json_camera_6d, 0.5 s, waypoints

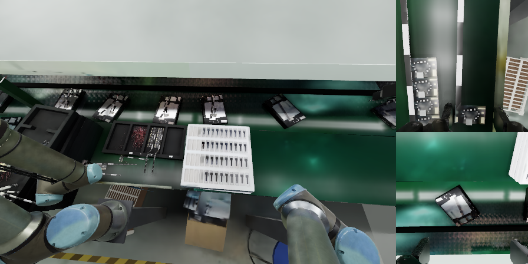R 508 -90 403, 7 -2 100, -100 -6 7, 88. L -607 249 874, -1 44 90, -8 90 -43, 49. Camera 886, -4 -44 -90
{"right": {"position": [0.508, -0.090, 0.403], "rotation": [-0.054, 0.998, 0.027, -0.996, -0.056, 0.065], "gripper": 0.088}, "left": {"position": [-0.607, 0.249, 0.874], "rotation": [0.997, 0.071, -0.027, -0.076, 0.897, -0.435], "gripper": 0.049}}

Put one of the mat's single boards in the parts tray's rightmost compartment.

{"right": {"position": [0.508, -0.090, 0.403], "rotation": [-0.054, 0.998, 0.027, -0.996, -0.056, 0.065], "gripper": 0.088}, "left": {"position": [-0.607, 0.249, 0.876], "rotation": [0.997, 0.071, -0.027, -0.076, 0.897, -0.435], "gripper": 0.023}}
